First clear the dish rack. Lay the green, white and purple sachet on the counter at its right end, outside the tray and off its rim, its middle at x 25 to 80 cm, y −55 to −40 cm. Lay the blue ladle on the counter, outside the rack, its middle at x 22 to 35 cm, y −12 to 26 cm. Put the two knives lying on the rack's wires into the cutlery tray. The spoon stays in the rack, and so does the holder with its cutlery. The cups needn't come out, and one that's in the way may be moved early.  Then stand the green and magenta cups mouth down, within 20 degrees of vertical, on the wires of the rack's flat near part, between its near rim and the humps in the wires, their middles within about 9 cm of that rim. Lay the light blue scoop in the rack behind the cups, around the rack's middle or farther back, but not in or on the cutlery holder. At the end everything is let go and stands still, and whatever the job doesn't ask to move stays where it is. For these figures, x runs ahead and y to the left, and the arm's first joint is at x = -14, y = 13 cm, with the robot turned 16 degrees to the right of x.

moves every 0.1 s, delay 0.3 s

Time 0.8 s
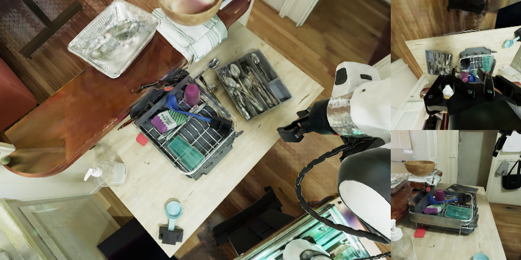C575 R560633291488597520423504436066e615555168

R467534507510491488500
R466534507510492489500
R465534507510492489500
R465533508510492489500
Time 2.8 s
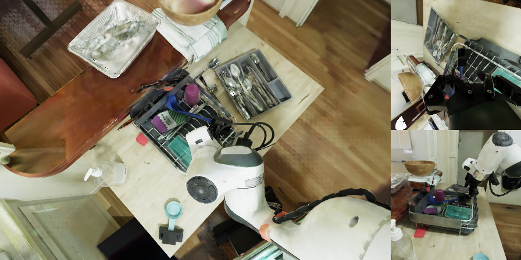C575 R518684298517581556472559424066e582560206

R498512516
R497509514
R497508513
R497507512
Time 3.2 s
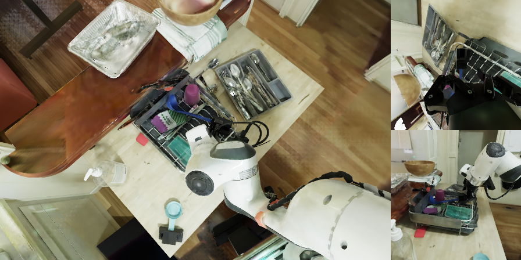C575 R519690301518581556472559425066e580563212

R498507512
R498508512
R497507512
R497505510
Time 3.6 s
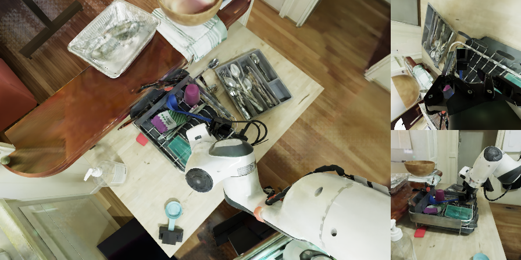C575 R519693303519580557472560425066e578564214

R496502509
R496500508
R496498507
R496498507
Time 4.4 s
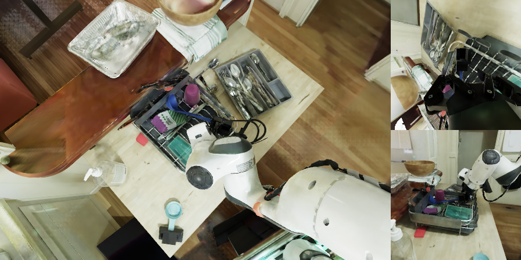C575 R519695305518580557471560425066e578565216

R499500500
hold
hold
hold
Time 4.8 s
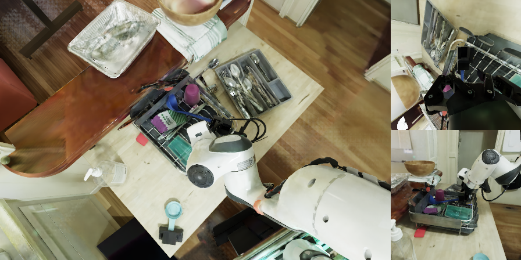C575 R519695306517580558471560426066e577566217

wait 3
R504505505
R506511511
R507517515
R505521517
R503521515
R500516511
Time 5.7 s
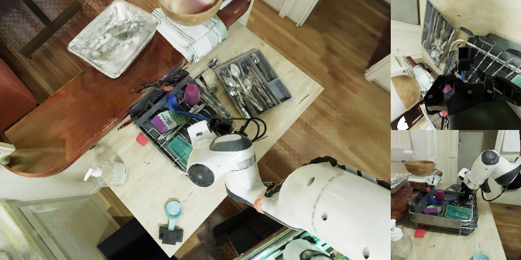C575 R519696307518579558471561426066e577566217

R499513509
R499510509
R500509508
R500509508
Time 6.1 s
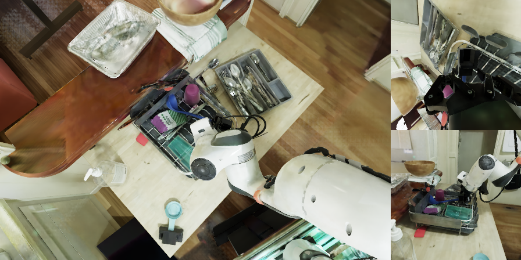C575 R521701311518580558471560426066e575569222

R500508507
R500508507
R500509507
R500507506
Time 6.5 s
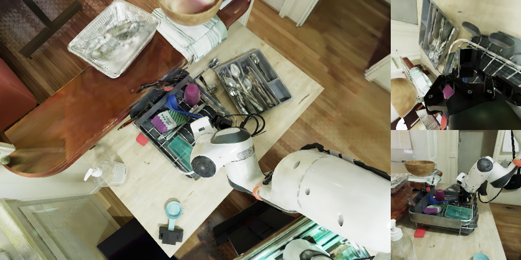C575 R521704313518579558471561426066e575571224

R500506504
R500503503
R499502502
R499501502
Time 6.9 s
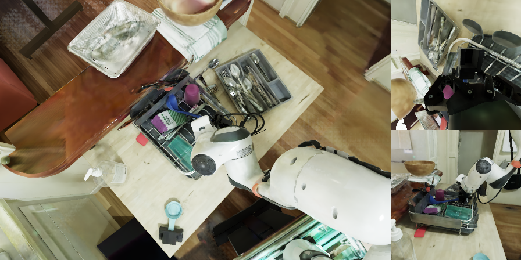C575 R522705314518579558471561426066e574572225

R499501501499500501460
R500501501499500501460
R501501501499500501460
R501501501499500500460
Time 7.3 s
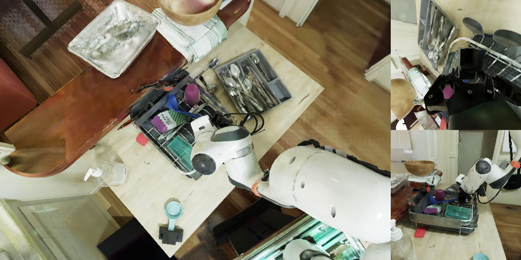C575 R521705314518579558471561426065e574572225

R501501500500500500460
R501501500500500500460
R501501500500500500460
hold
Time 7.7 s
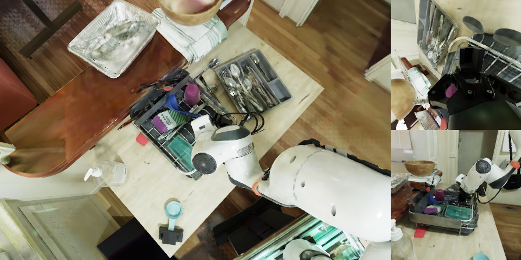C575 R521706314517580558470560426044e574572225

hold
hold
hold
hold
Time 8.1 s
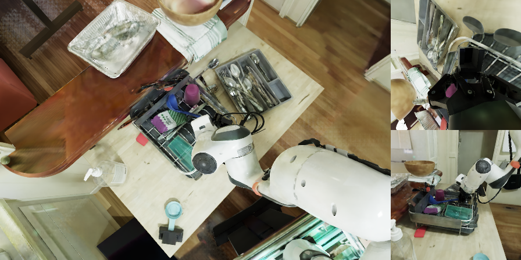C575 R521706314517580558470560426045e574572225

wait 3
R499489494
R498478488
R498465482
R498453476499500499490
R505436469494495498490
R513425465489490497490
R516437470491491497490
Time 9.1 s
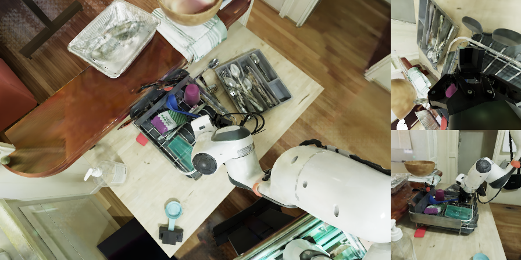C575 R520703313516580557469559425044e576570223

R527443470489489497490
R535450467486486497490
R536460468481483496490
R536465472480481497490
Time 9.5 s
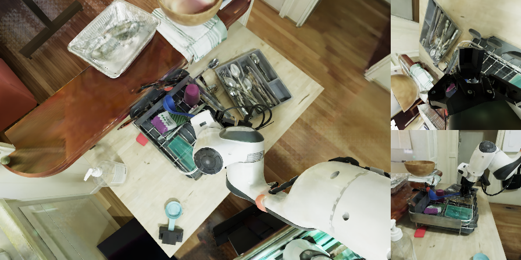C575 R522687308515585551476553419044e583563213

R534471475480481497490
R534477476480480497490
R535480477479480497490
R536481478479480497490
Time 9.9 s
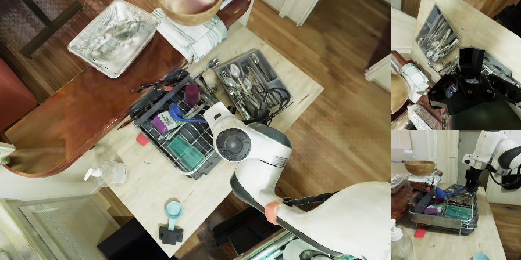C575 R531679304512592538489539409044e589558205

R535482480478480498490
R533481482478480498490
R529482483478480499490
R525484485478480499490
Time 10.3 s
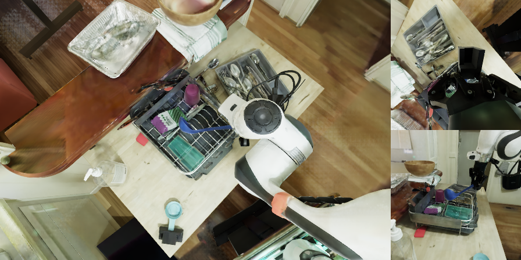C575 R545676301511598518509517402044e592556200

R522488485477480500490
R519492486477480500490
R516499488476481501490
R515503489476481501490
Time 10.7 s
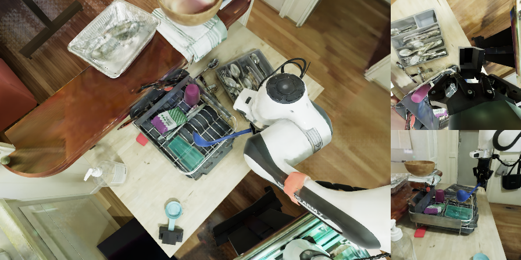C575 R557674298515599500526496404044e594556201

R513508490475481501490
R512511491475481502490
R510514492475481502490
R509516493475481501490
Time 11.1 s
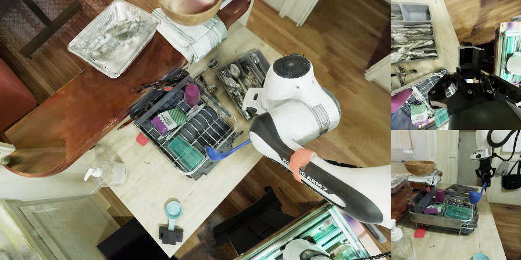C575 R565675296520597484539477411044e593558206

R507518494475481501490
R507519495476480500490
R506525497478482500490
R505529498480483500490
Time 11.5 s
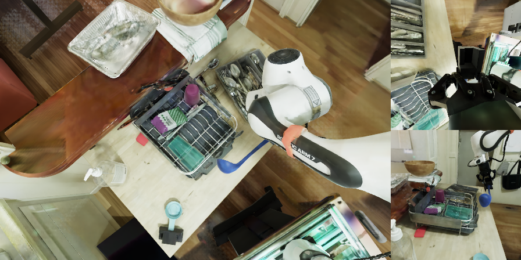C575 R572682293527590465554455428044e591563219

R501535499485488501490
R497538500490492502490
R494539500494495502490
R493527502497497503490
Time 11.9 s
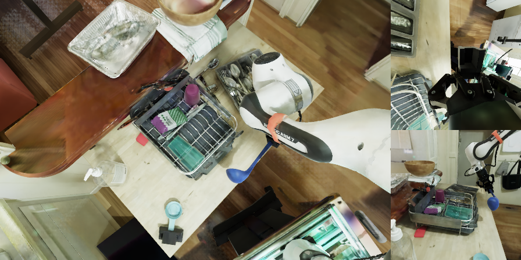C575 R577693292535581454561443446044e588571230

R491525503498497503490
R491521503499497503490
R490520503499497503490
R490513502499498502490
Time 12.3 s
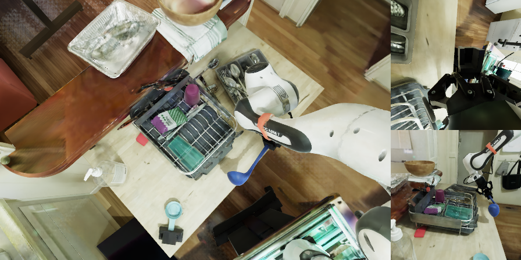C575 R577706292536579451562440449044e587577237

R491511502499498502490
R491509503
R491508503
R491505502
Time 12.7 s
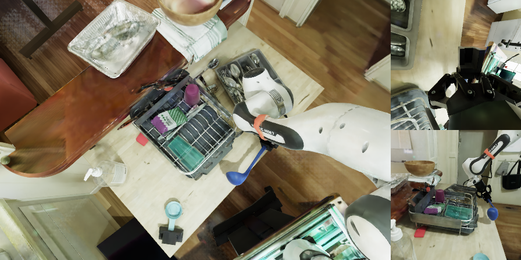C575 R577713292536579451563440450044e586581240

R491503501
R491502501
R492502501
R492503501
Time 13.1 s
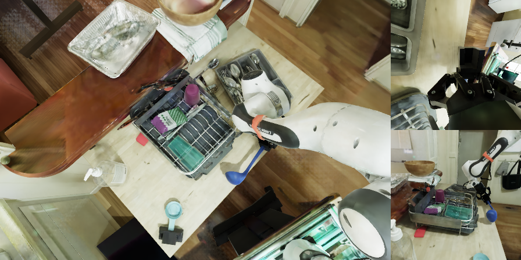C575 R577717293536579450563440450044e585583242

R492504501
R492504501
R492504501
R492504501
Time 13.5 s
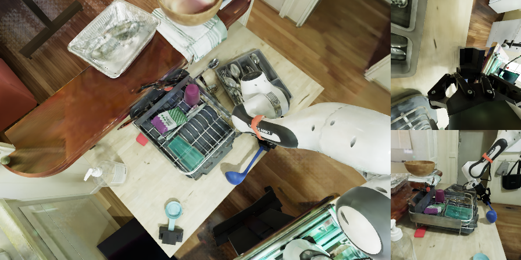C575 R577718293536579450563440450044e585584243

R492504501
R492504501
R492504501
R492504501
R492504501
R492504501
R492504501
R492504501
R492504501
R492504501
R492504501500498501526
R492504501500498501526
R492504501500498501526
R493502500500498501519
R494498500500499501510
R496495500
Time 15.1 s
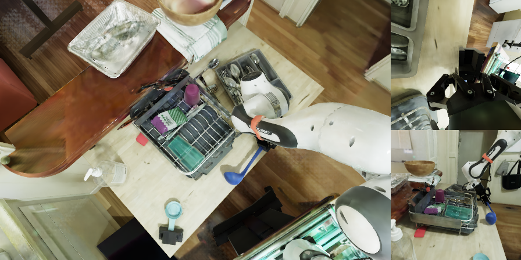C575 R576719293536579451563441450060e585584243

R497494499
R499494498
R500495497
R500495496
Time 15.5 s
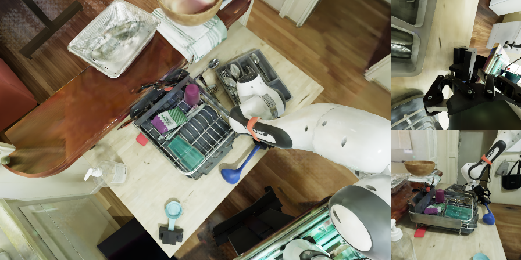C575 R575720294537580452564441451070e583585243

R500495496
R500496496
R495486502
R490475509
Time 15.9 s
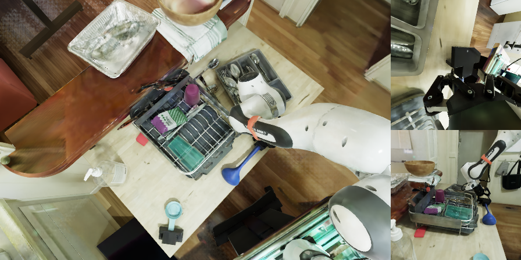C575 R575719294536580452565442451070e583585243

R484463517
R479456524
R477454523503501502514
R477455520506503504514
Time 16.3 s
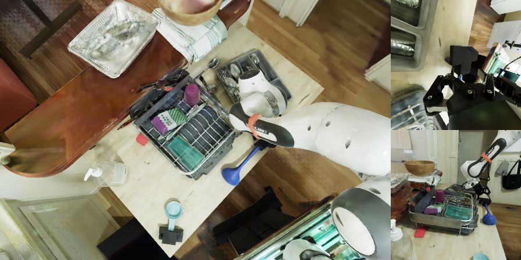C575 R573714295535580451564441451070e583583242

R478455514511505508511
R480453508515507510500
R479453504519508512500
R480455500521509513500
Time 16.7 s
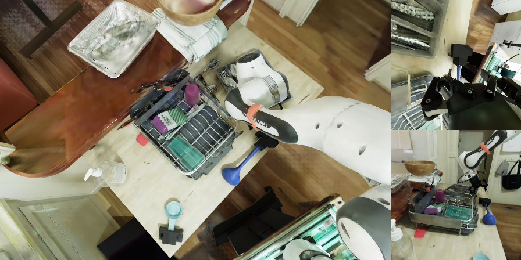C575 R566700302531584455566447447084e584579237

R476460498522510512500
R471465497522511512500
R464476497517510509500
R459485498513508507500
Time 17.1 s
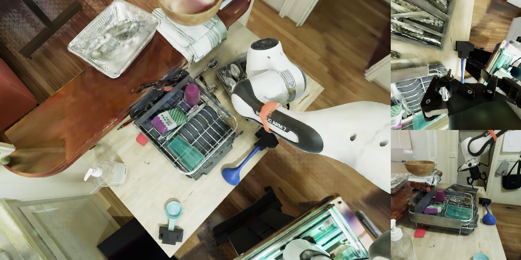C575 R559685306517594469568466435084e587569227

R456492501510507504500
R452499504508506503500
R450503506507506503500
R448505509507506503500
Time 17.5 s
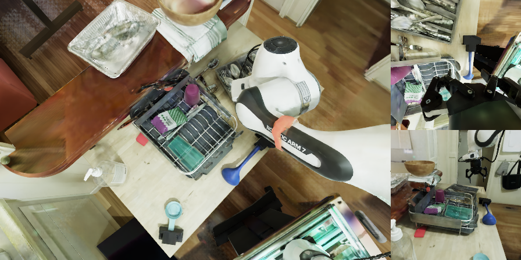C575 R548677305506598482566483427084e589563217

R462506510505505503500
R460507512505505503500
R457507515505505503500
R449508517506505503500
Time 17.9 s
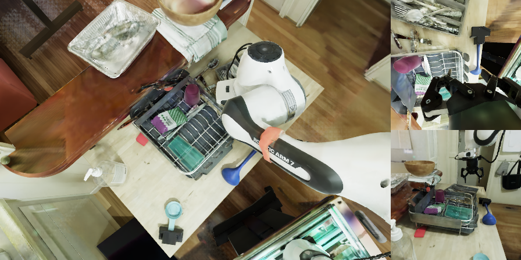C575 R535676305503599488565489425084e587563216

R458508515504505502500
R456508515504505503500
R454508517505505503500
R449507518506505503500
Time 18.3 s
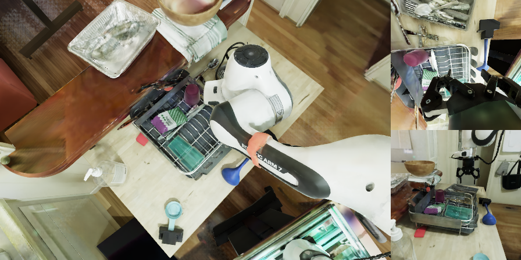C575 R524676306500600493564495423084e584564217

R459508515505504502500
R457508515505504502500
R455508517505505502500
R449508519506505502500
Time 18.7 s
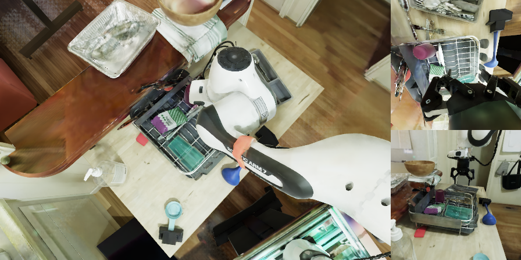C575 R513676307496600496563500422084e581566219

R460508517505504501500
R458510518506504501500
R455510519507505502500
R449510520507505503500
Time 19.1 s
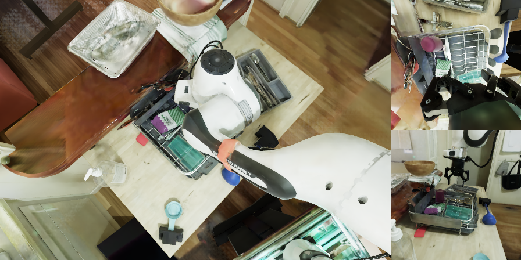C575 R501675308493600500561504421084e577568221

R459510517506504502500
R459517517505504501500
R459524518506504501500
R459527519506504502500
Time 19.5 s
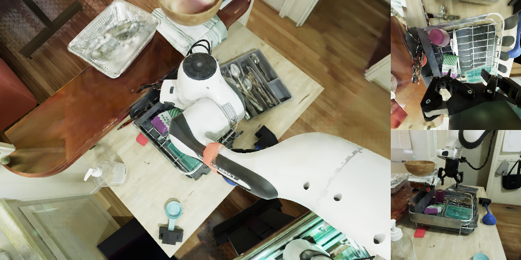C575 R490676310490599504559509420084e573571223

R464535518505504501500
R473538517503504500500
R480538517503503500500
R485535517503503500500
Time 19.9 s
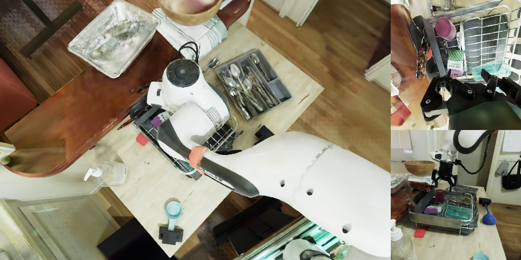C575 R482679311488599507558513420084e569575226

R488527516503503500500
R489523514503503499500
R490519513503503499500
R490518512503503499500
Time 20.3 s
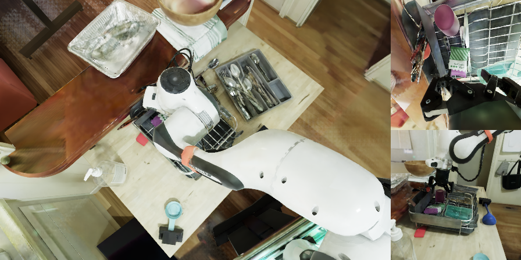C575 R477689313488599508558513419084e565581230

R491519511503503500500
R492519511503503500500
R492519511503502500500
R493519511503502499500
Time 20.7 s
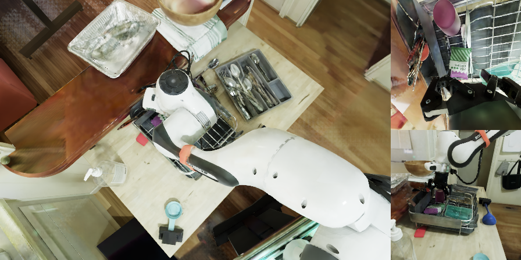C575 R476692314488599508557513419084e564583231

R493515511503502499500
R493513510503502499500
R493510510503503500500
R494509510503503500500
